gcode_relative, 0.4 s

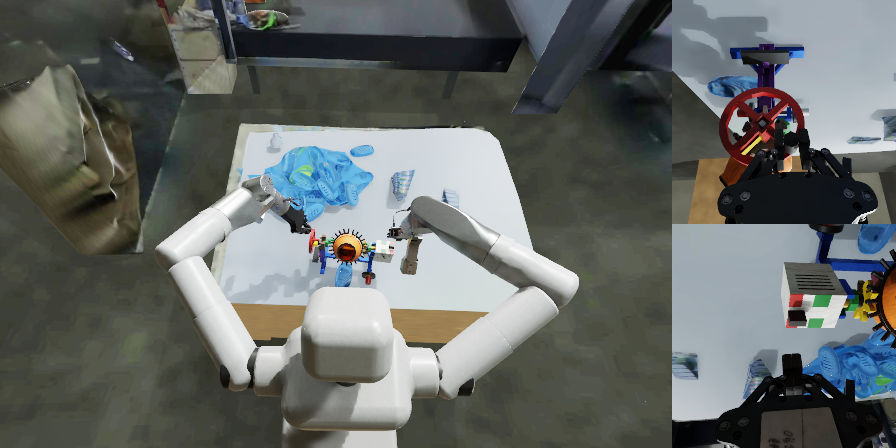R 433 -174 241, 26 7 -96, -1 100 7, 0. L 493 135 177, -5 -50 -86, 99 -11 0, 13. Camera -122 19 1243, 51 1 -86, 3 -100 1

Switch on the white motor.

T1 G91 G1 X-3.4 Y-6.6 Z-27.3
T2 G91 G1 X0.0 Y0.0 Z0.0 A0.0 B0.0 C0.0 S2.0
